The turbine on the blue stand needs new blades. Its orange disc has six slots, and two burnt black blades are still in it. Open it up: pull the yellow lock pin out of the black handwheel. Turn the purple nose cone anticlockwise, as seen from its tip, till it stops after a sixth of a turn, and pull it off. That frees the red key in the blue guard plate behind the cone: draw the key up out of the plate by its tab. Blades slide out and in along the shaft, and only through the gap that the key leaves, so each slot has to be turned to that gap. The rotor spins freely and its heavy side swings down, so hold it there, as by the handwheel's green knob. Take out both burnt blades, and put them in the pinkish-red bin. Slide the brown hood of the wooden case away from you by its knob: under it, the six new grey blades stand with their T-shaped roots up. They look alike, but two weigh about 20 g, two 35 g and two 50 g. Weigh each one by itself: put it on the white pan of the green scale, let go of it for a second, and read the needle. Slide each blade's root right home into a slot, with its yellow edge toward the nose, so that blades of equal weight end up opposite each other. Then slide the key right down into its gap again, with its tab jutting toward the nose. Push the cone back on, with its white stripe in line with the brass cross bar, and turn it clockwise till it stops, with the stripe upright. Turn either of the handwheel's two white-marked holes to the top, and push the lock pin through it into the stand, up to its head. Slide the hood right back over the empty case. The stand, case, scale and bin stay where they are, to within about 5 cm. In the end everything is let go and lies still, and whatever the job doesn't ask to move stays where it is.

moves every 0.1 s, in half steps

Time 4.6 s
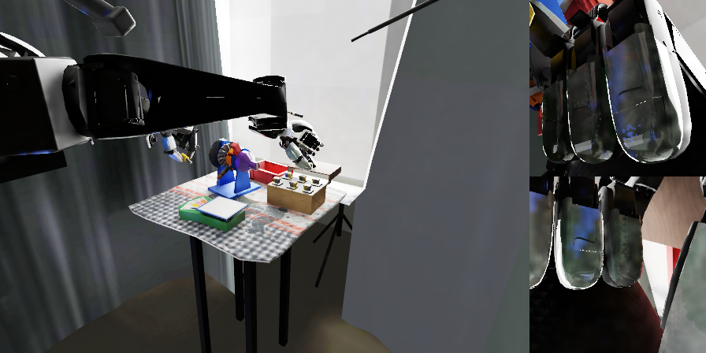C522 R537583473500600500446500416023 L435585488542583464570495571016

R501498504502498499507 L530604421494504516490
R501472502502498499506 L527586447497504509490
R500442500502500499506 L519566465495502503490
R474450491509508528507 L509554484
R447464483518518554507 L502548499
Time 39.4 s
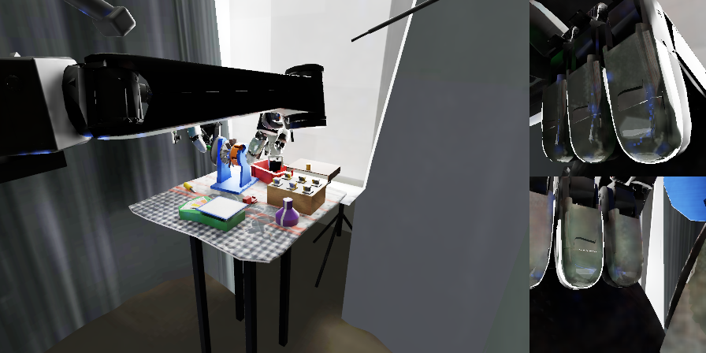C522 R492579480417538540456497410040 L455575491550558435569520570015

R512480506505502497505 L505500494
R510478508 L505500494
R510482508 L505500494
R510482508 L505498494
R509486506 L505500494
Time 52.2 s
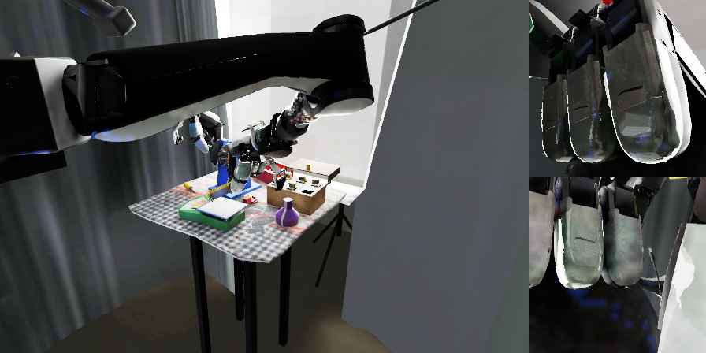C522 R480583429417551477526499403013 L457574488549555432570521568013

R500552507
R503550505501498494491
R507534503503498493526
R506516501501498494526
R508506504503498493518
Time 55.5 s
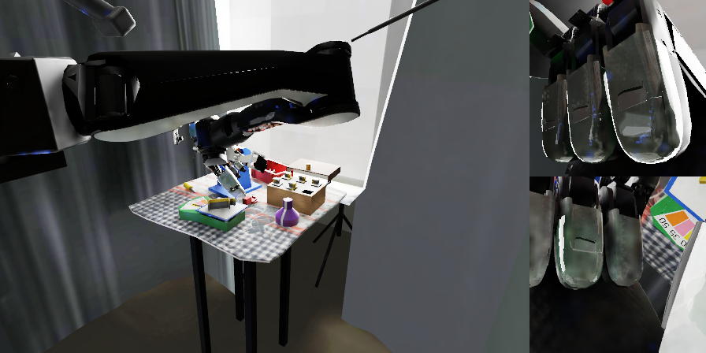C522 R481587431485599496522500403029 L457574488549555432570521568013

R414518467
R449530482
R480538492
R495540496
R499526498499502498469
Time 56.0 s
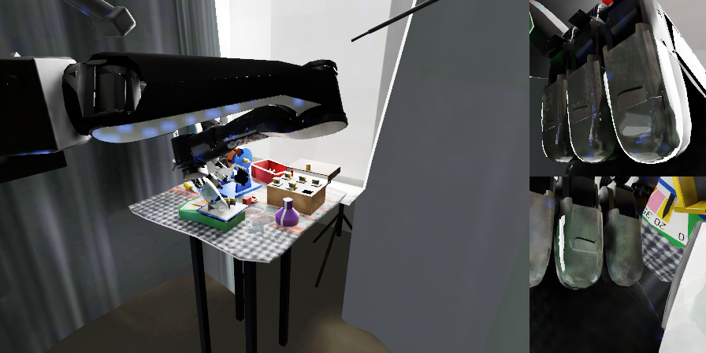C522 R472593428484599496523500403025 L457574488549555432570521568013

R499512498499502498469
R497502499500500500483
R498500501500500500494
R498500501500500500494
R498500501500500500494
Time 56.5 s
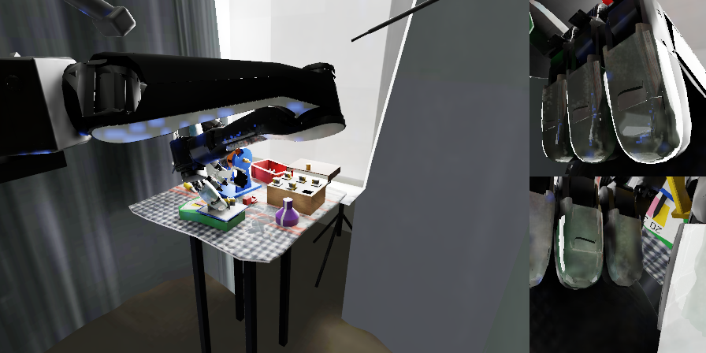C522 R472594428484599496522500403010 L457574488549555432570521568013

R501470504
R506440508
R511434526518520522494
R516450537532544543494
R531460544536548548494
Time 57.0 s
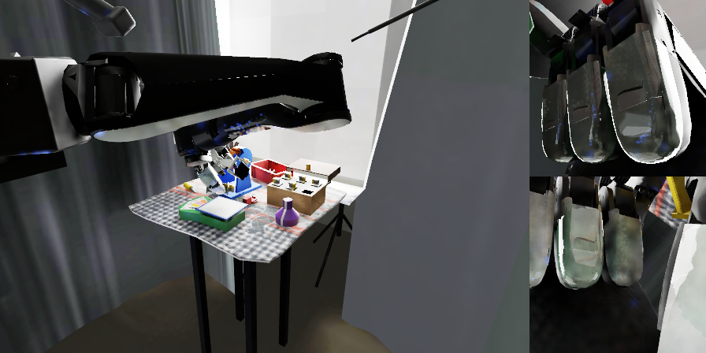C522 R471584433463592513503515401010 L457574488549555432570521568013

R536464548536546548494
R541464552540540550494
R542464554542538554494
R541466552544528552494
R538466554545522551494
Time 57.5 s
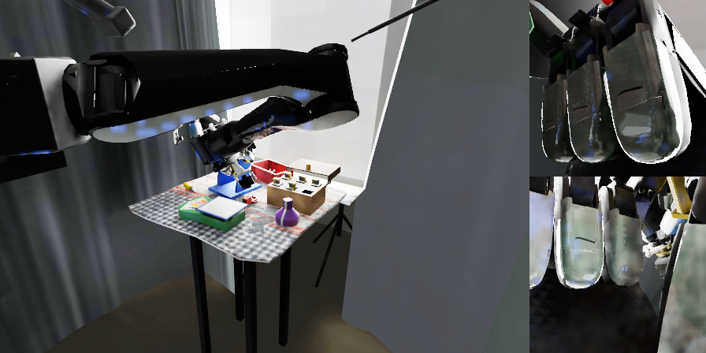C522 R476574447433549556460539417010 L457574488549555432570521568013

R539468553546512549494
R540470555547506547494
R541472556550498544494
R537474557551492542494
R520488550535494522494
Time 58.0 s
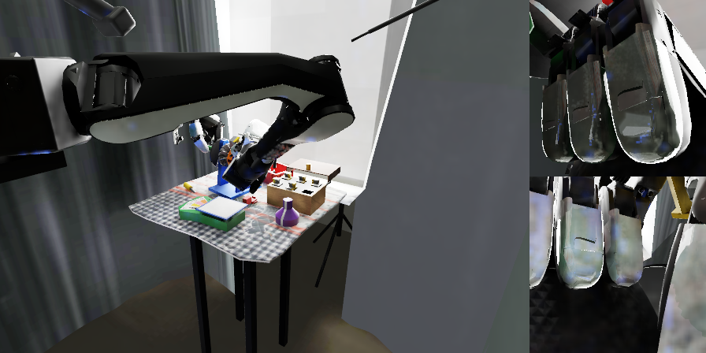C522 R483564460423491563441548435010 L457574488549555432570521568013

R501500543517498507494
R487500526508496504494
R489500512
R497500502
hold
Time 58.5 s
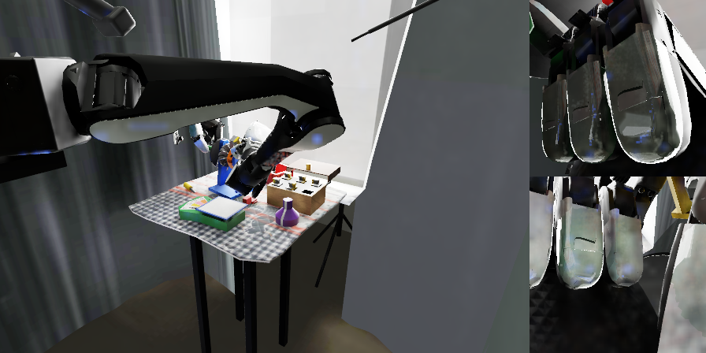C522 R481565464422485561441550436010 L457574488549555432570521568013

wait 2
R498496504
R493492507502502499494
R490490510503500498494
R487494509
R485498510
R488500508
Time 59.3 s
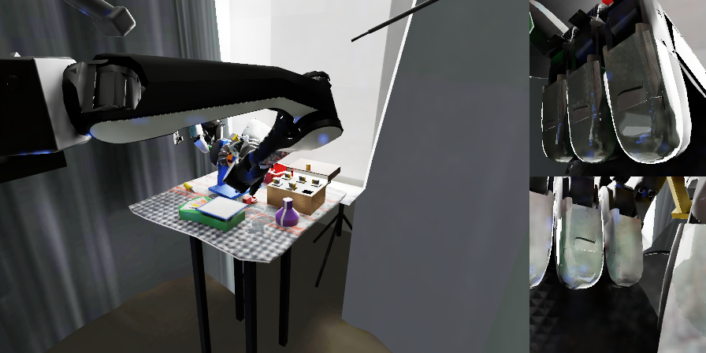C522 R480563466422485561441551437010 L457574488549555432570521568013

R490502510
R490506510
R491506508
R490504510
R490504510
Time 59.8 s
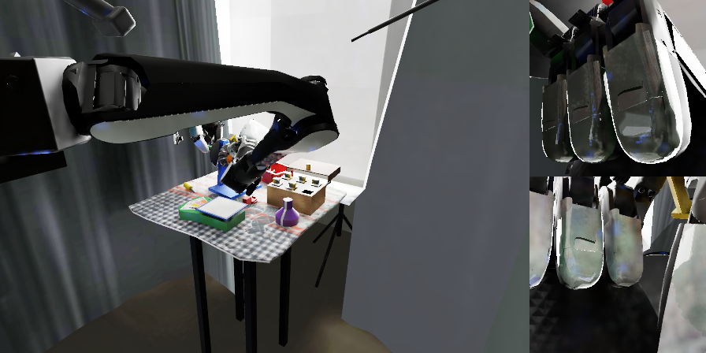C522 R478564468422485561441551437010 L457574488549555432570521568013

R488502511
R487502509
R486498512
R486498512
R490496510
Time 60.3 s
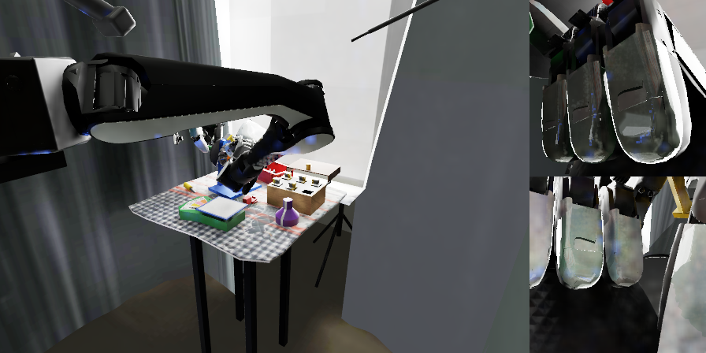C522 R476565470422485561441551437010 L457574488549555432570521568013

R490496510
R490496510
R491496508
R491496508
R488496511
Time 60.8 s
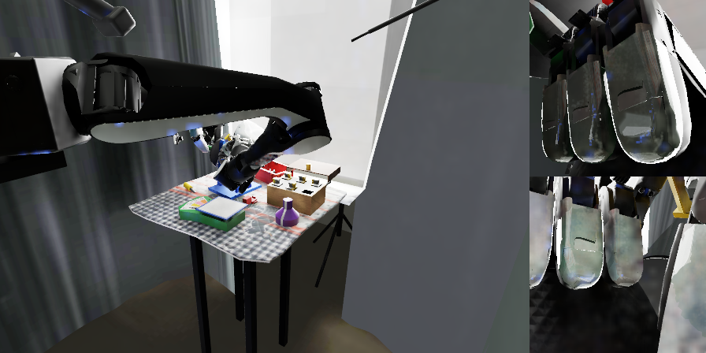C522 R474565472422485561441551437010 L457574488549555432570521568013

R490496510
R495496506
R499496503
R499496503
R499496503
R501496502
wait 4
R510498490
R522498482499502498494
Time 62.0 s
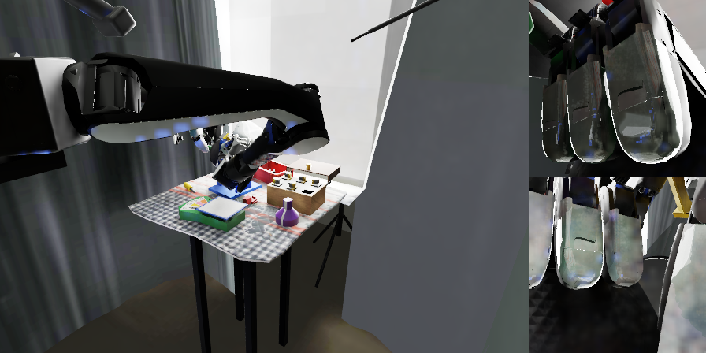C522 R473565472422485561441551437010 L457574488549555432570521568013

R527500476
R526498475
R519498482
R517498486
R514502485
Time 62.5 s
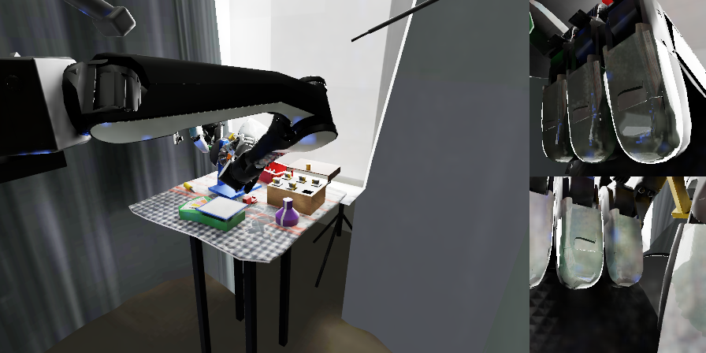C522 R478563469422486561441551438010 L457574488549555432570521568013

R514506485
R514506485
R513506486503494505494
R513506486506488513494
R516514489504490509494
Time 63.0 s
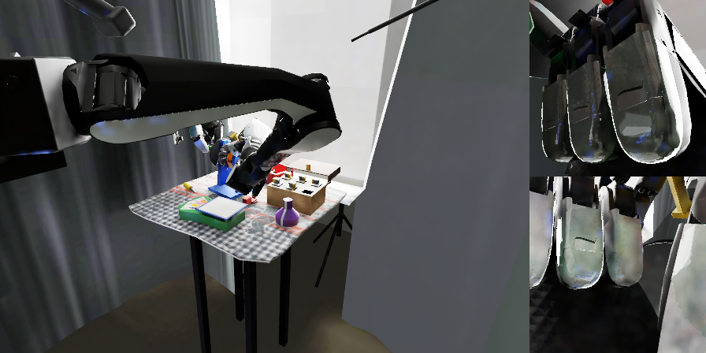C522 R479562466420478555442551436010 L457574488549555432570521568013

R514516493
R509512496
R502508496
R499508496
R499508496
R499506496
R501506497
R499504498
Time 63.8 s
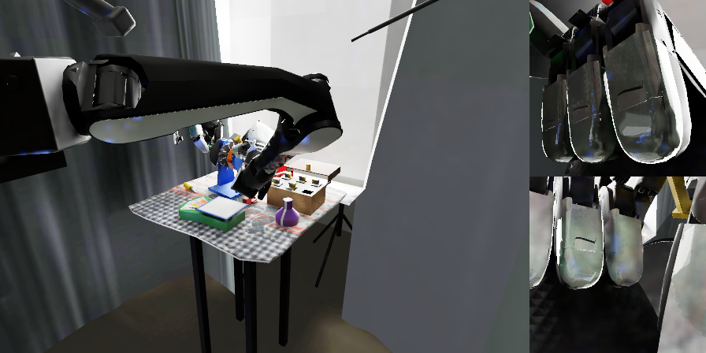C522 R481564465420478555442551436010 L457574488549555432570521568013

hold
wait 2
R495502503498500497494
R490504507494502495494
R486504507494502495494
R486498507
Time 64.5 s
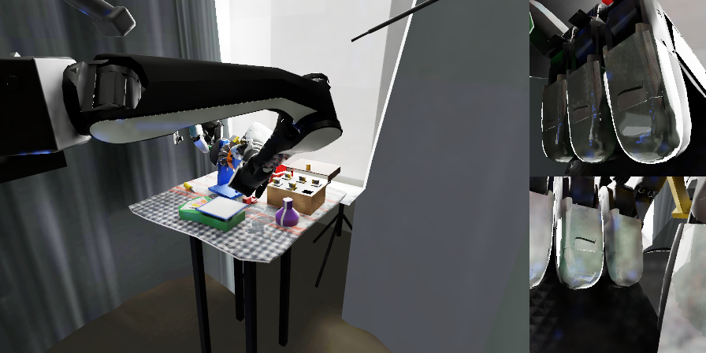C522 R480565466420483557443550435010 L457574488549555432570521568013

R488498508498500497494
R488502511497502495494
R488502508496502498494
R487502509
R488504511
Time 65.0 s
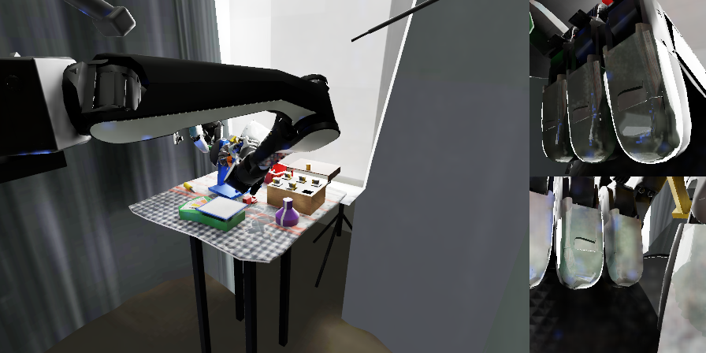C522 R478565468420486559443550435010 L457574488549555432570521568013

R490504510
R491502508
R490502510
R486500512
R486500515 L502500496
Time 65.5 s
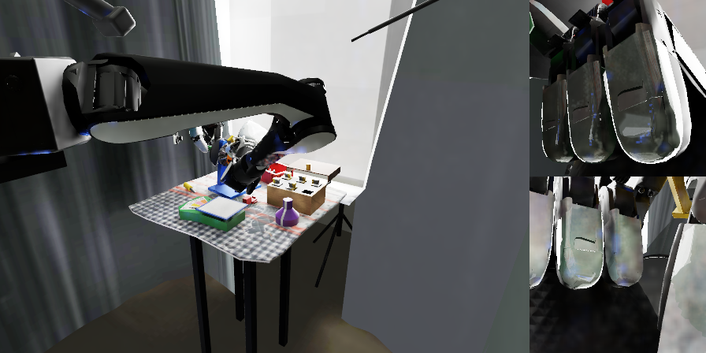C522 R476565470420486559443550435010 L456574488549556433570521568013

R491500511 L502500496
R490500510 L502500496
R491500511
R492498510
R491498511
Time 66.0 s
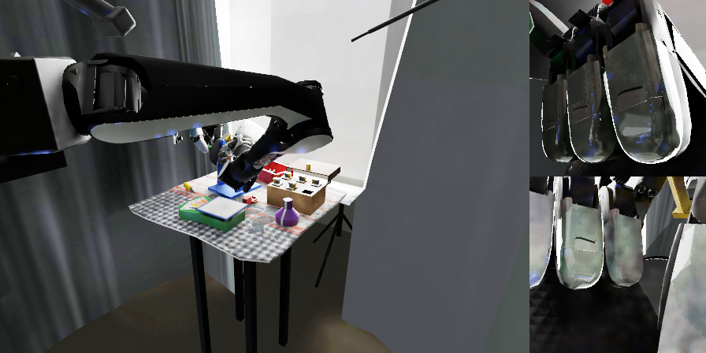C522 R474565472420486558443550435010 L456574488549556433570521568013

R489500512
R491500511
R495500506
R498500504
hold
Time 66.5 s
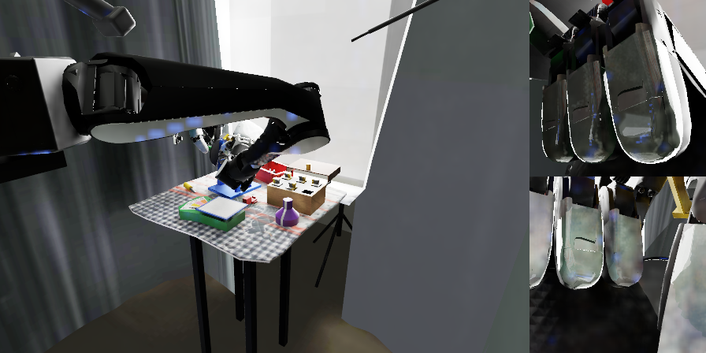C522 R473565473420486558443550435010 L456575488549556433570521568013

hold
R497502502507494500494
R492504503514488500494
R498506504510494500494
R498506504
R497504502
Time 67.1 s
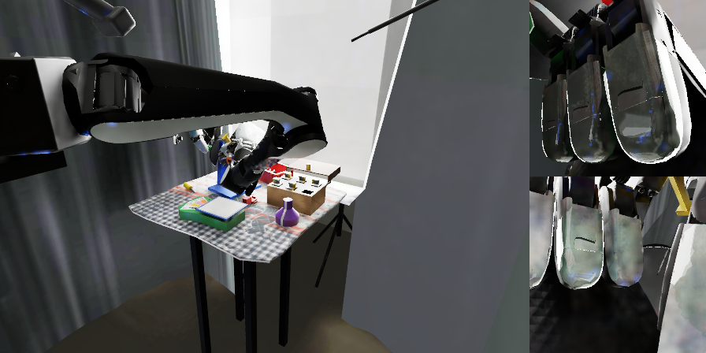C522 R472565473418481554446554436010 L456574488549556433570521568013

R498504501
R498504501
R498504501
R498504501
R498504501
R498504501499498498531
R498504501499498498531
R498504501497500499522
R499498498500500500514
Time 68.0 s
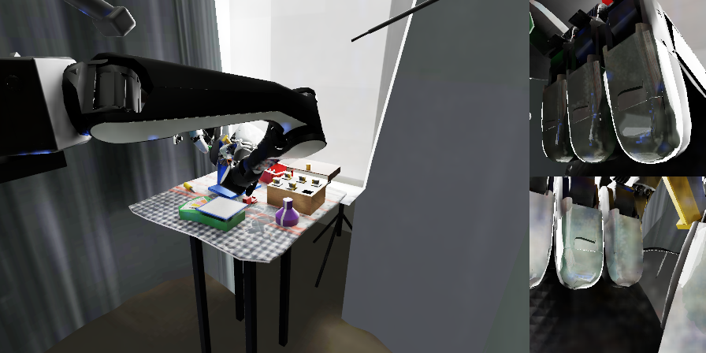C522 R472566474418483554446554435026 L456575488549556433570521568013

R501496497501500502509
R501496497501500502507
R502498499500500500505
R500498500500500500505
R500500500500500500505
R520496484
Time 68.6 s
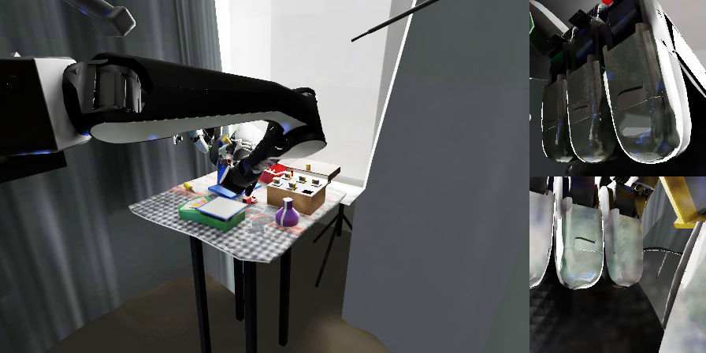C522 R472566473417482553446553435030 L456575488549556433570521568013

R540494470
R558494465493516490496
R565494467485530479500
R560486468475538471493
R557484470467542467494
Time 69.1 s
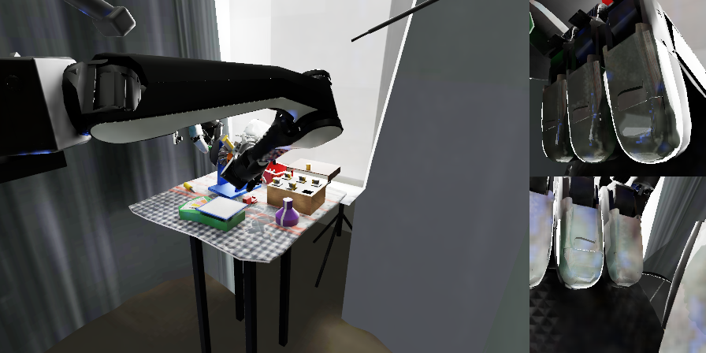C522 R486566467430506572442554439028 L456575488549556433570521568013

R554484472463540467500
R554490472460536467500
R552498476457532466500
R547504480453530464500
R539514485449522465500
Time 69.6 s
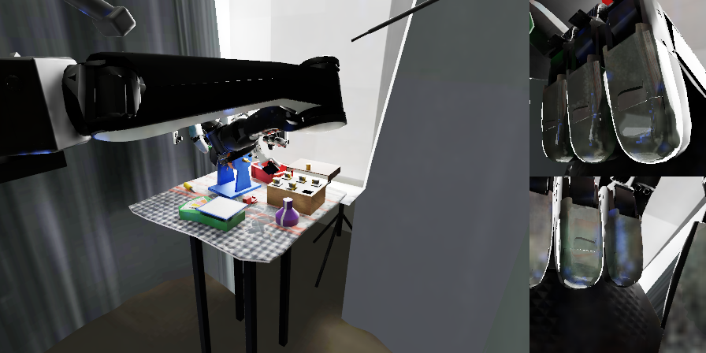C522 R503567459467557575441550437026 L456575488549556433570521568013

R529524492444516468500
R519538499441512471500
R515546504439510472500
R511554505435506472500
R508556504433504473500
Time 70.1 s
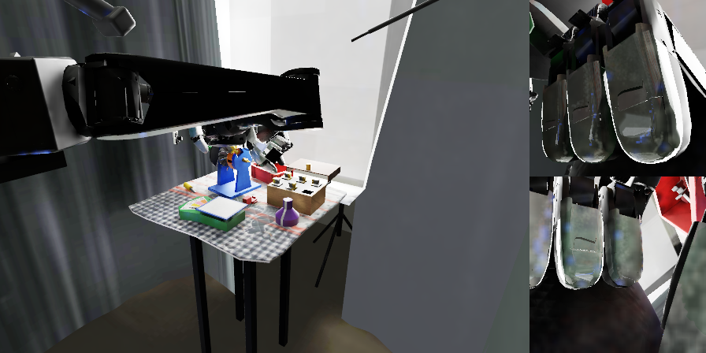C522 R510578455497595531446524420026 L456575488549556433570521568013

R501552509451504483500
R496548512469502490500
R498544508484500494500
R497548502
R498530501500500500476
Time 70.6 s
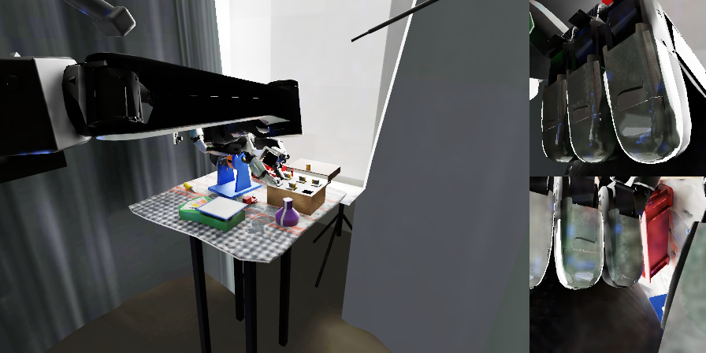C522 R510588457504599511446512417021 L456575488549556433570521568013

R502512499500500500476
R502506499500500500488
R502506499500500500488
R502508499498500501488
R502506499
R502506499
R503506501
R503506501
R502504499
R502506499
R500506500
R500506500
R504470499
R507436500501502502490
R507412503
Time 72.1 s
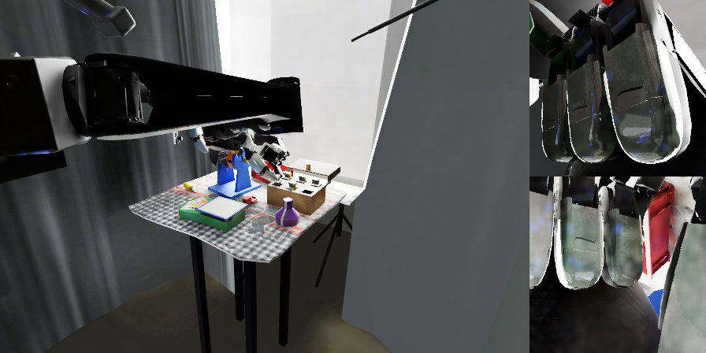C522 R510583456502600510446509417014 L456575488549556433570521568013

R506402505506500498490
R493430493509482513490
R480454482513466530490
R469486463514458549490
R466506448514454559490
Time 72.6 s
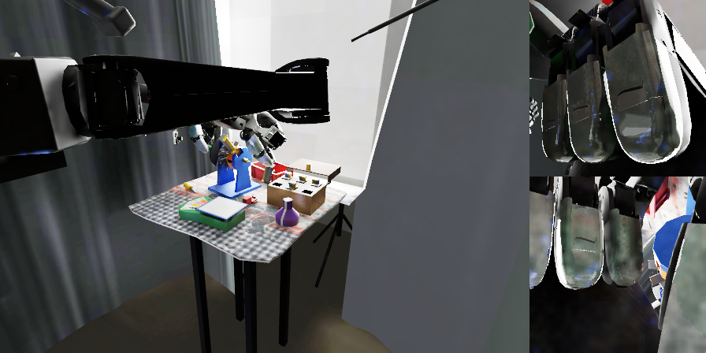C522 R503573453474595515465505406014 L456575488549556433570521568013

R466510441514458563490
R468508440514464566490
R466510441509470569490
R464512445506470569490
R462514449503472568490
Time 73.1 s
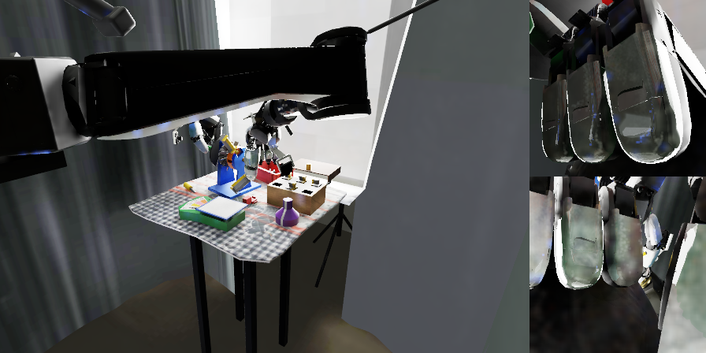C522 R490577440420560506493500400014 L456575488549556433570521568013

R459516451502472569490
R461522451498466567490
R463524457496468568490
R477534477500480542490
R486542490501490516490
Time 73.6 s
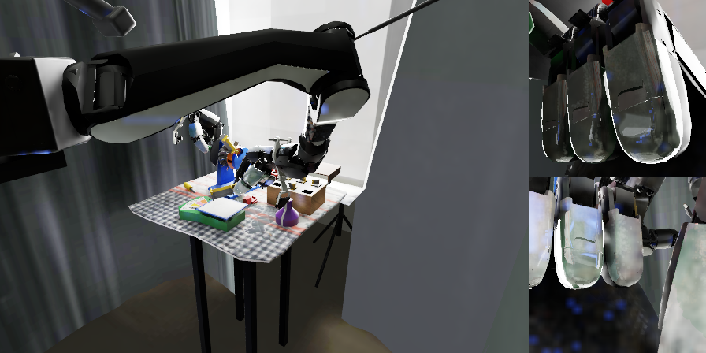C522 R482584430402516486514500401014 L456575488549556433570521568013

R489542498501496504490
R490542500
R494526502499500503525
R496510501499500503525
R497500502501500502517
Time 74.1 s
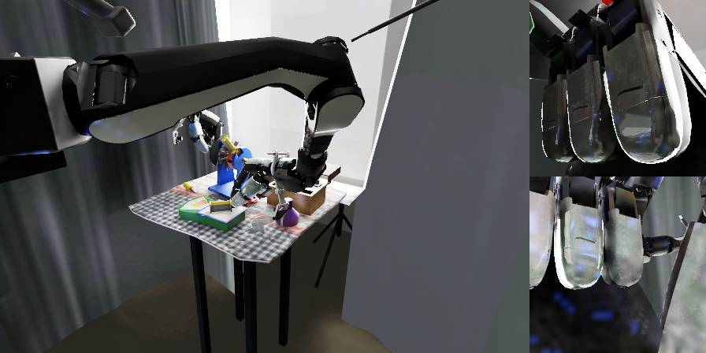C522 R480590430402513484516501401023 L456575488549556433570521568013

R498498504502500499512
R499500503501500497508
R498500501500500500506
R498500501500500500505
R498500501500500500505
R500500500500500500505
R500498500500500500505
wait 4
R516480506502500499500
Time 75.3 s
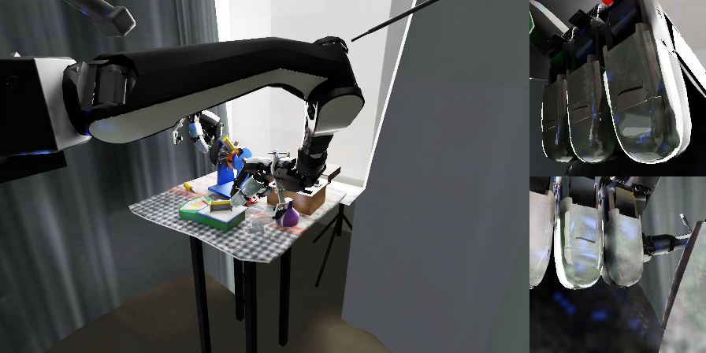C522 R480590430402513484516501401029 L456575488549556433570521568013

R531458510502500496500
R532464514509500467500
R532480514515498441500
R518490509515496434500
R510492510515496434500
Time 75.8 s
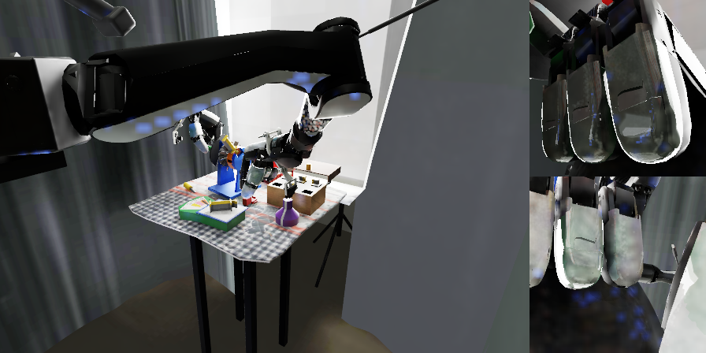C522 R487585433415551485519503402029 L456575488549556433570521568013

R506496508514496432500
R504498509514496432500
R503502508514494432500
R503504508514494432500
R501506509513496435500
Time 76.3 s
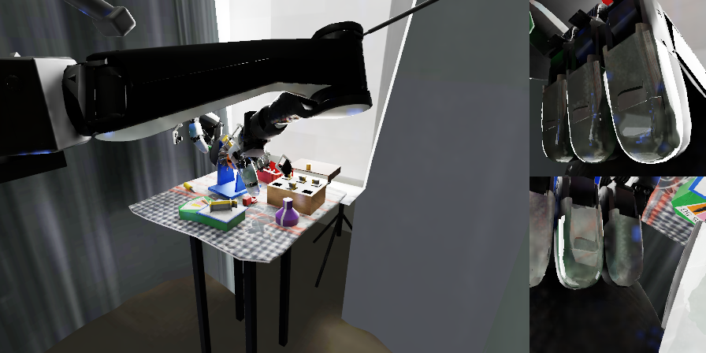C522 R492586436463592492525501403029 L456575488549556433570521568013

R497504509513494438500
R490506502507496464500
R486506497502498492500
R492504498
hold
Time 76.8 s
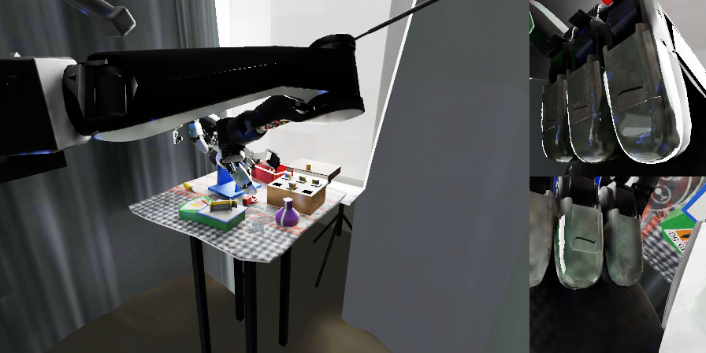C522 R490586437484599495528500404029 L456575488549556433570521568013

hold
R503502498
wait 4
R469504483500504500500 L499516498
R437506468498508501500 L497532495
R406510456498508501500 L497538499
